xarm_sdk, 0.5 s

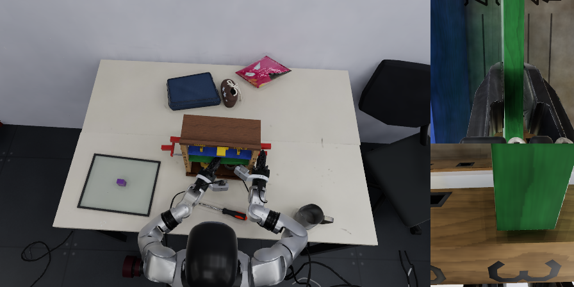R 387 -167 136, 99 -14 0, 0 1 100, 16. L 362 -10 136, 86 -51 0, 0 0 -100, 13. Camera -18 10 1096, 42 -1 -91, 3 -100 2
right.set_servo_cartesian([386.7, -167.1, 136.4, 89.9, 0.5, 81.7])
right.set_gripper_position(163)
left.set_servo_cartesian([362.1, -10.4, 136.3, -90.2, 0.2, -120.7])
left.set_gripper_position(131)

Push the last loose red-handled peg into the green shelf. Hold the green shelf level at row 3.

right.set_servo_cartesian([348.1, -164.2, 135.2, 89.9, -0.2, 84.2])
right.set_gripper_position(369)
left.set_servo_cartesian([362.4, -10.8, 129.6, -90.2, 0.3, -120.8])
left.set_gripper_position(453)
